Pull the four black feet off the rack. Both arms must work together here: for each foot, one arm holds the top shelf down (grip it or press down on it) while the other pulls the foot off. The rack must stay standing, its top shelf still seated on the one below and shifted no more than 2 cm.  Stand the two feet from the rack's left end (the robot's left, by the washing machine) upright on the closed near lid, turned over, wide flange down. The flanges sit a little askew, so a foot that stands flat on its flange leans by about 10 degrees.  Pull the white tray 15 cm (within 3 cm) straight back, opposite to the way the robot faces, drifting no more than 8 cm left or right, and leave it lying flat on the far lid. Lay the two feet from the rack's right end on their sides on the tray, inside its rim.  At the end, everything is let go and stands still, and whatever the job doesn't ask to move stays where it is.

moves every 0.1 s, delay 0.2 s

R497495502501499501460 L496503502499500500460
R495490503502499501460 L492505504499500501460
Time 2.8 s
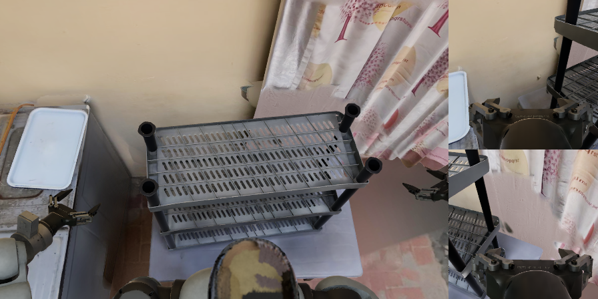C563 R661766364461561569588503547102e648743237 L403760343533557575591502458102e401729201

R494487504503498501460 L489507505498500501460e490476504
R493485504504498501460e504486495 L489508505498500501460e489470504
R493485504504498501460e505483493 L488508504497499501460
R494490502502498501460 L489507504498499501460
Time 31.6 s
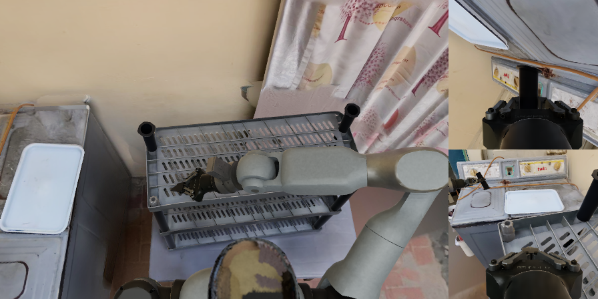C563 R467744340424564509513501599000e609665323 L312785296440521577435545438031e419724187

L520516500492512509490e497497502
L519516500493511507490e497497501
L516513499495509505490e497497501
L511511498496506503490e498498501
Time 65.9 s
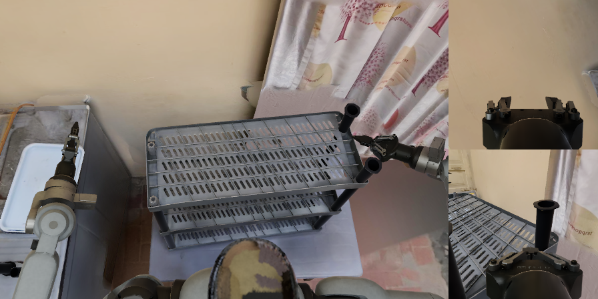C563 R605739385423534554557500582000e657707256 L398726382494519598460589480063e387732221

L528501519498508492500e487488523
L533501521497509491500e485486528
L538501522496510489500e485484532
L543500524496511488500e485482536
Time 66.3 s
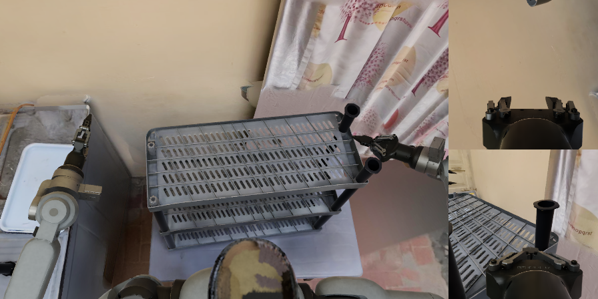C563 R605739385423534554557500582000e657707256 L409726389506521598468593482063e382728229

L547498524495511487500e486481541
L552498524494511486500e488480545
L556496524493512486500e491480548
L560497523492512485500e494479551
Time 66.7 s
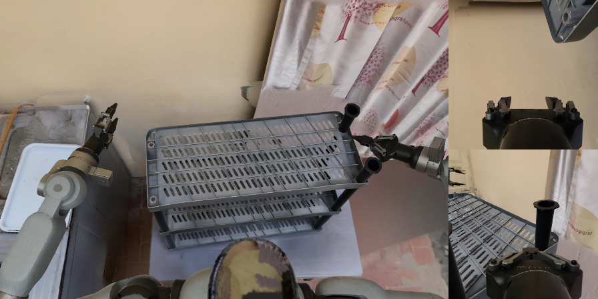C563 R605739385423534554557500582000e657707256 L429726399527525593483596479063e376721245

L564496521491511484500e498478553
L567496519490511484500e502479556
L570494517489511483500e507480557
L572495515488510483500e511480558
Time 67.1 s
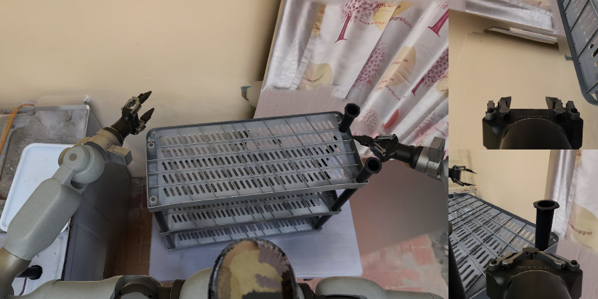C563 R605739385423534554557500582000e657707256 L456725408549527583502595468063e373712267

L574495513487509484500e516480558
L575496510485509484500e521482558
L576498507484508485500e526484556
L576498505484507485500e530486554
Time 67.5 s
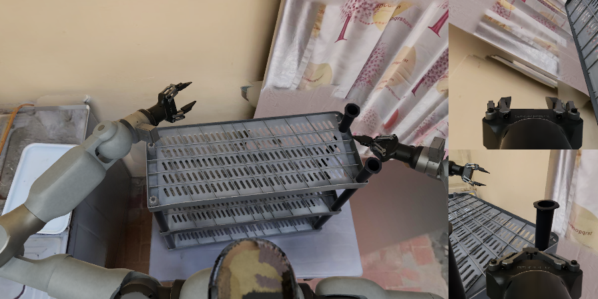C563 R605739385423534554557500582000e657707256 L488722413568526569519584450063e378704291

L577498502484507486500e534487552
L575500499483506487500e537489548
L574502496482505488500e540491545
L573504493482504489500e542493541
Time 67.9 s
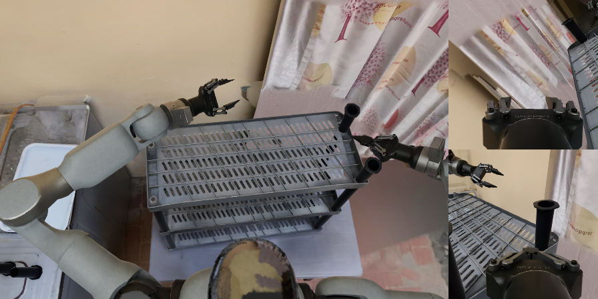C563 R605739385423534554557500582000e657707256 L521721414580524554529564429063e391698313

L570504491483504491500e543494537
L567506488483504492500e543496533
L563506487483502492500e543498528
L559507485484502494500e541499524
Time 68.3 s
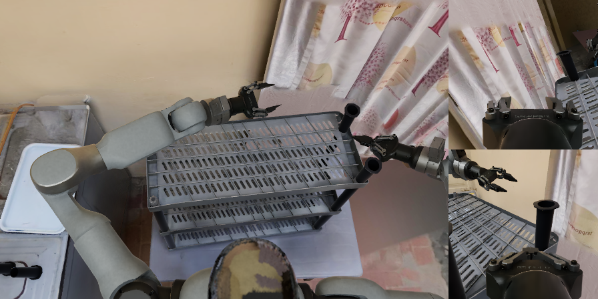C563 R605739385423534554557500582000e657707256 L552722410588523542532537413063e408695330

L555507483485502495500e540499520
L549506484486502495500e537500517
L544507483487502496500e534501514
L537508485489501497500e530501511
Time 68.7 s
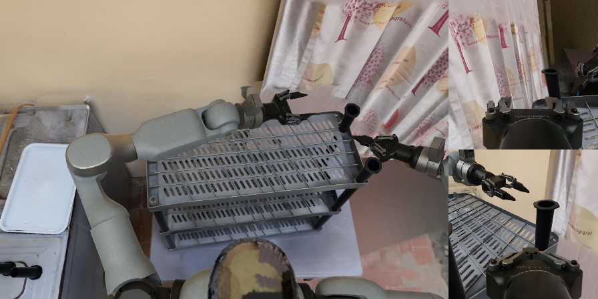C563 R605739385423534554557500582000e657707256 L576724403591523533531513406063e424694340

L532507487491501498500e525501508
L525506489493500499500e520502506
L517505493495500500500e514502504
L510502495497500500500e508501502
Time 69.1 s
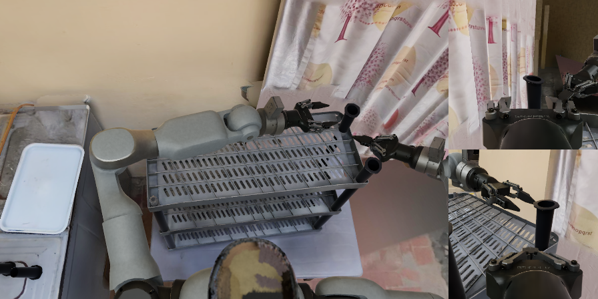C563 R605739385423534554557500582000e657707256 L592727396593524528529497404063e436694345

L503501500e503500501
hold
hold
hold
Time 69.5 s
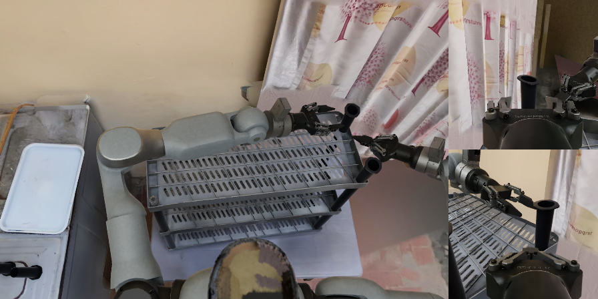C563 R605739385423534554557500582000e657707256 L595728395593525527529493405063e439694346

hold
R499502500 L506502501
R499505500 L511504502
R499507500 L514505502
R498507500 L513504504
R498504500 L511503504
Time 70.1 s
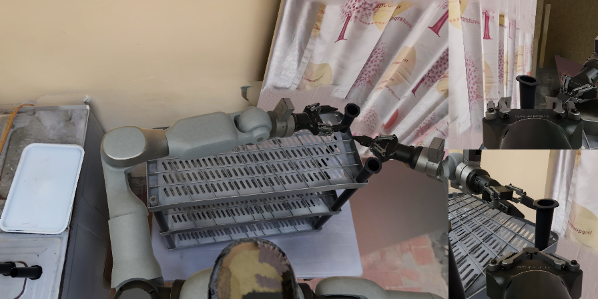C563 R606740385423534554558501582000e657707256 L598729395593525526529493404063e442695347

R499504500e500507499 L510503505
R499505501e500510498 L512504505
R499506500 L511503503e510509503
R500507500 L508502503e507509502
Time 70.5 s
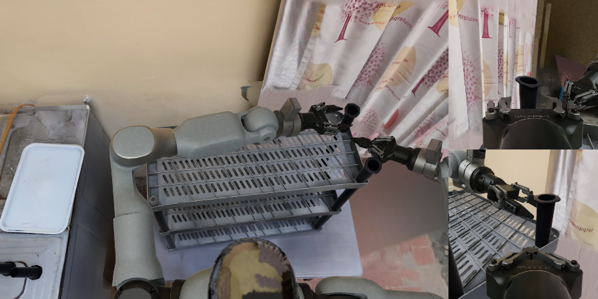C563 R605743385423534554558500582000e657708256 L603730397593525527529493405063e447696348

R500507500 L507501504
R500507499e500511497 L505501502500500499460
R500506499e500514497 L502500500500501499460
R500506499e500512497 L500499500500500500460
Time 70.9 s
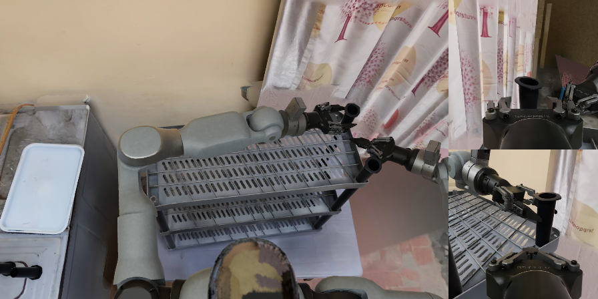C563 R605743386423533554557500582000e657710256 L606731398593525527529493405058e450698349

R500506499e500510497 L500499501500500500467
R501506498e500509497 L500499500500500500469
R501506498e500508497 L500499500500500500469
R501506498e500508497 L500499500500500500469
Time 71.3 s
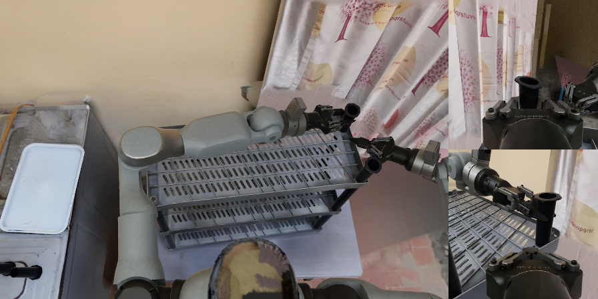C563 R605743386423533554557500582000e657711256 L607731398593524526529493405032e450699349

R501506499e500509497 L500493501
R500506499e500509497 L499487501
R501506499e500509497 L499488501
R501506499e500509497 L500483502
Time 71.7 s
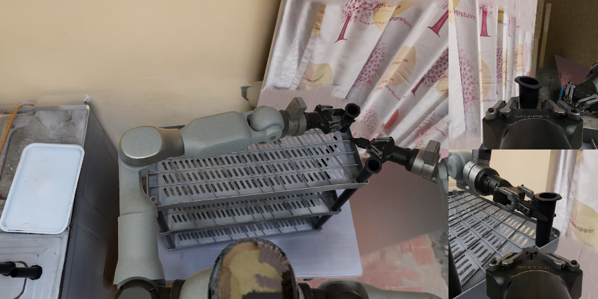C563 R605743386423533554557500582000e657711256 L607731398593525526529493405032e450698349

R501506499e500509497 L500477502
R501507499e500509497 L500478502
R502508499e500509497 L501476502501500497490
R502509498e500509497 L501472503501500497490
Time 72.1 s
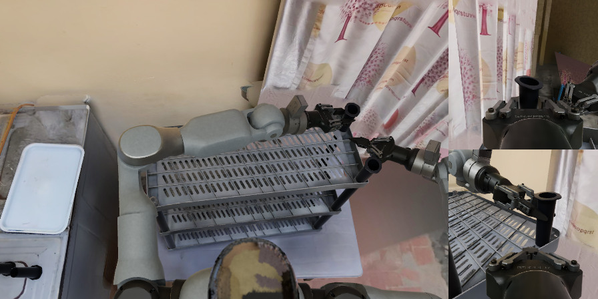C563 R605743386423533554557499582000e657711256 L606730397593527526529492405032e450697348

R502510499e500508497 L501469503502500497490
R502511499e500508497 L501468503502500496490e497498499
R502512498e500508497 L501467504502500496490e497500500
R501507499e500508498 L500477503
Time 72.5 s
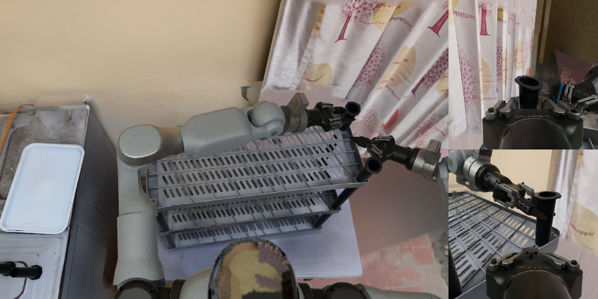C563 R605742386423533554557499582000e657712256 L606727397593528526529493404032e450695348

R501506499e500508498 L498496502
R501500499e500504498 L499492501
R501494499e500499498 L499488502
R500489499 L499487502
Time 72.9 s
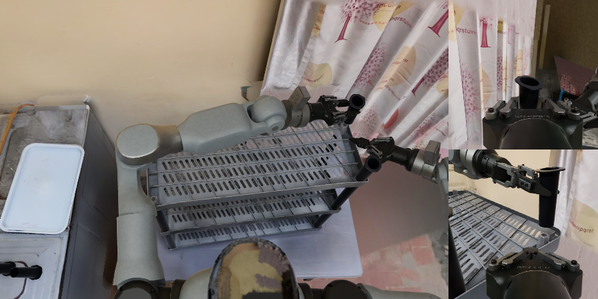C563 R605743386423533554557500582000e657712256 L606720398593525526528493404032e450695348

R500484500 L499488501
R499488500e500486499 L499491500
R499494500e500486499 L499495500
Re500486499 L499498501
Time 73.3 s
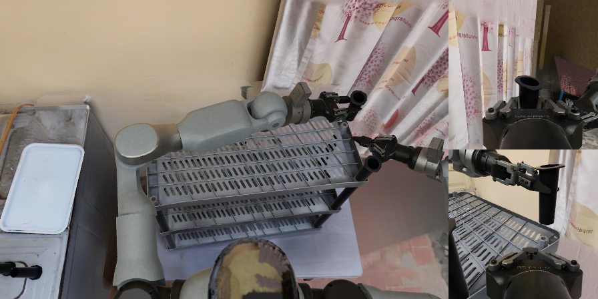C563 R605740385423534554558501582000e657712256 L606716399593525526529493404032e450693348

Re500486499
Re500486499
Re500486499
Re500486499
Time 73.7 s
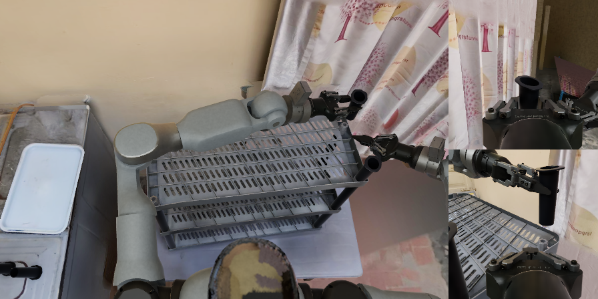C563 R605739385423534554558500582000e657712256 L606715399593525526529493404032e450693348

Re500486499
Re500486499
Re500486499
Re500486499
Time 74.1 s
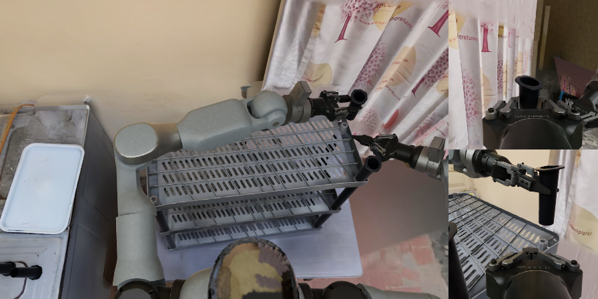C563 R605739385423534554558500582000e657712256 L606715399593525526528493404032e450693348

Re500486499
Re500486499
Re500486499
Re500486499
